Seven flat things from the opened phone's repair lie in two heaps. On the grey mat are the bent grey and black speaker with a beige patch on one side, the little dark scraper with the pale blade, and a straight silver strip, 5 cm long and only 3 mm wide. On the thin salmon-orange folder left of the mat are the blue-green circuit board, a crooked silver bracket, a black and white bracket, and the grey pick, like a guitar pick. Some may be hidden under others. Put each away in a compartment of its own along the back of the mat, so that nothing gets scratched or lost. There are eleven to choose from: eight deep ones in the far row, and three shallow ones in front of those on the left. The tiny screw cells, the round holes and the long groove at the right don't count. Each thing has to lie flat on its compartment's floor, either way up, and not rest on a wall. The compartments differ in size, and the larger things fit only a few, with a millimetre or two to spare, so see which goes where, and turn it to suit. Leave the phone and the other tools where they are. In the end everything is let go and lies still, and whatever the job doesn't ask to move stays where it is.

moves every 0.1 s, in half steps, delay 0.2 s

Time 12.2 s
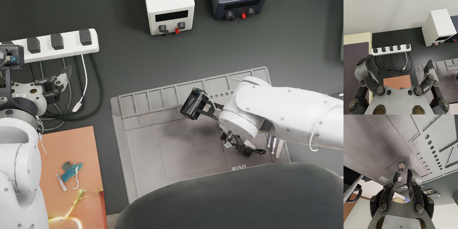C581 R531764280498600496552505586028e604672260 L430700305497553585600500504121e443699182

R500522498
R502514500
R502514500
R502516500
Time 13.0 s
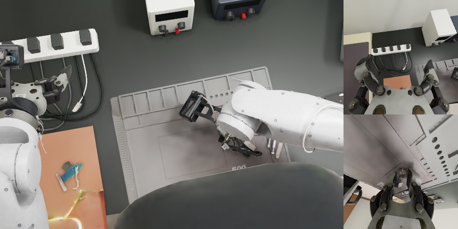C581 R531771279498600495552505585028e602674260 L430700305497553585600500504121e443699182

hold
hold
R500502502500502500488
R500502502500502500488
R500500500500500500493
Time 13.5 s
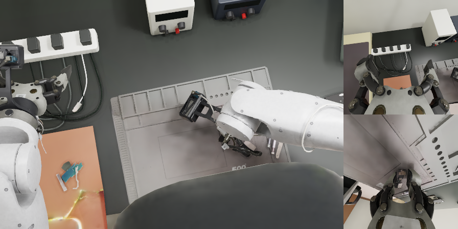C581 R531771279498600496552505585026e601674260 L430700305497553585600500504121e443699182

R500500498500500500495
R500500500500500500495
R500500500500500500495
R500484500500500500505
R500466500
R482462519500488500500
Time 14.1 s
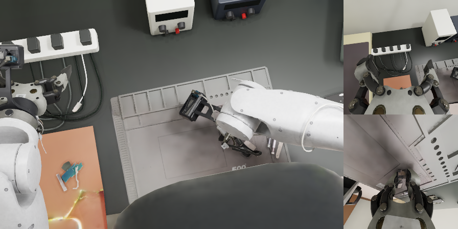C581 R531771280498600496553505585022e601674261 L430700305497553585600500504121e443699182

R465466536502476500500
R451474546502472502500
R449482545502472500500
R451490546502474500500
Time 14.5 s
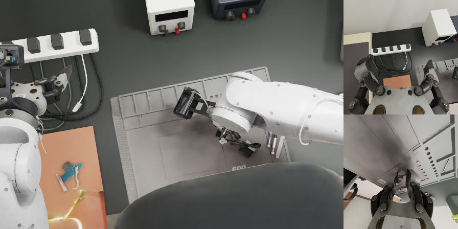C581 R527765283498600495542505590022e598671264 L430700305497553585600500504121e443699182

R449494545502472500500
R451498546502472500500e436482528
R449500545502472500500e432480526
R455502544502474498500
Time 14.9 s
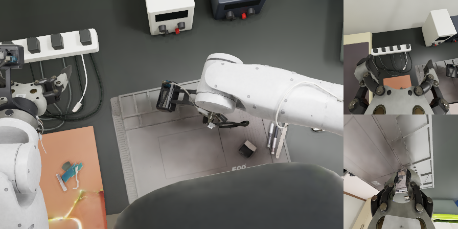C581 R517763291499600495523506597022e588670269 L430700305497553585600500504121e443699182

R460504537500478498500
R468504529500482498500
R483502517502492500500
R488508512502494500500
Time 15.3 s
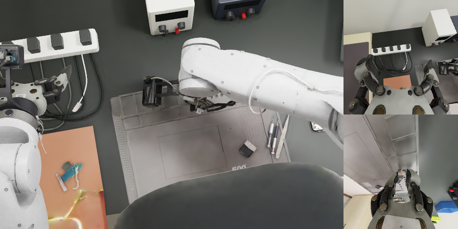C581 R510764298500600494505506600022e576667272 L430700305497553585600500504121e443699182

R490512512500490500500
R488512512500490500500
R490512510500494498500
R493512507500494498500
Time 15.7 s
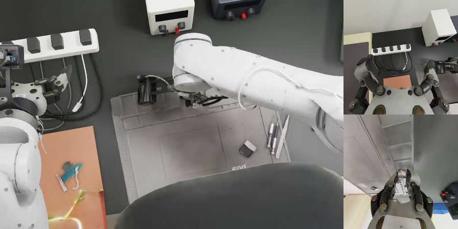C581 R507765301500600495499505600022e571667272 L430700305497553585600500504121e443699182

R491510506502494500500
R493510507500494500500
R495508505500494500500
R497504504
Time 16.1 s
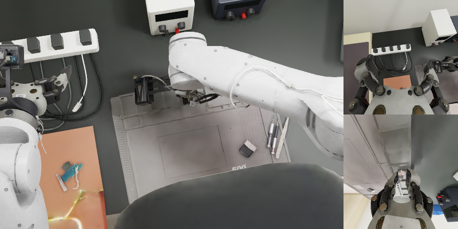C581 R505767302500600495494505600022e567668272 L430700305497553585600500504121e443699182

hold
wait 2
R500506500
R502510500
R502508500
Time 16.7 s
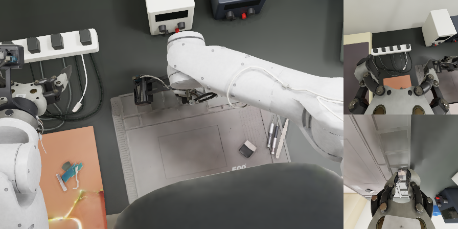C581 R505768303500600495492505600022e566668271 L430700305497553585600500504121e443699182

hold
hold
hold
R500498500500500500514
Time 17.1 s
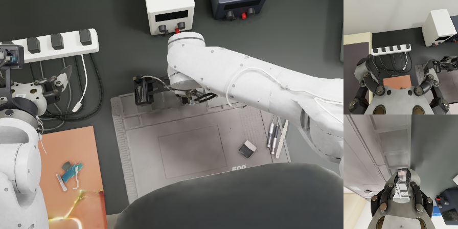C581 R505770303500600495492505600022e566669271 L430700305497553585600500504121e443699182

R500498500500500500505
hold
R500496502
R500480502
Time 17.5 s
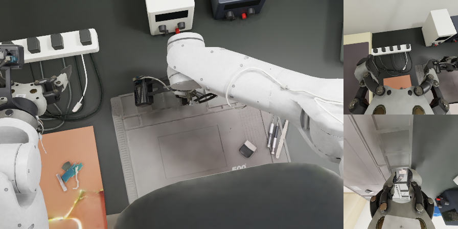C581 R505769302501600495492505600028e566668271 L430700305497553585600500504121e443699182

R500462502
R498472502
R498488502
hold
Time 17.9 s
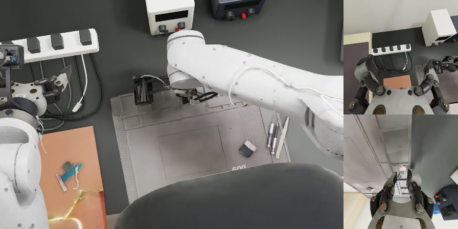C581 R505766303501600495492505600027e567667272 L430700305497553585600500504121e443699182

hold
hold
R512494488500488500509
R525490478500478500509
R541490467500474498506
